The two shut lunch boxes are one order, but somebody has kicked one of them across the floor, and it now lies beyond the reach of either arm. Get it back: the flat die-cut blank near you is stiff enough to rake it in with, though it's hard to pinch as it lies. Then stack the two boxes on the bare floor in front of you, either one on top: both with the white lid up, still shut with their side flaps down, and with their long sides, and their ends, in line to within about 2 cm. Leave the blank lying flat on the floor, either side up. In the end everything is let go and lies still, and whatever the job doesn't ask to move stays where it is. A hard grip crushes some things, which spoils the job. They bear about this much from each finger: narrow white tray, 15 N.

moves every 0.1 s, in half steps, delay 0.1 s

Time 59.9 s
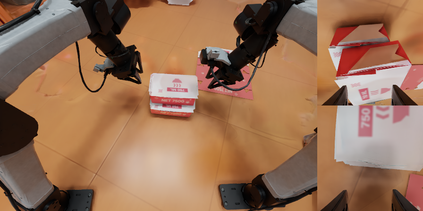C560 R546595325454589499502502600044 L483593331539592505508492599044

R544508505505504476500 L465514489493494514500
R536506504504504481500 L482508492496496509500
R526502505505502485500 L493502495
R517500502504500489500
R511498502503500493500 L502496502
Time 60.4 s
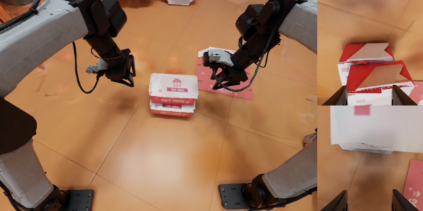C560 R551596325463593500504501600044 L478596330532595502506496600044

R504498501 L504494501
L504494501
L504494501
L504496501
L504496501
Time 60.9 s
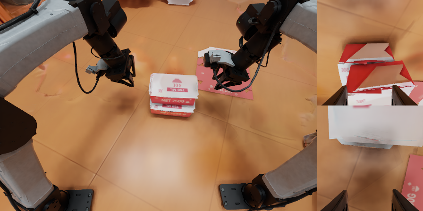C560 R552596325464593501504501600044 L478596330532595502505496600044

L502496502
L502496502
L502496502
L502496500
L502496500
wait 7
R485526507500500508500 L514522507500502490500
R473552516502500518500 L530546516500502482500
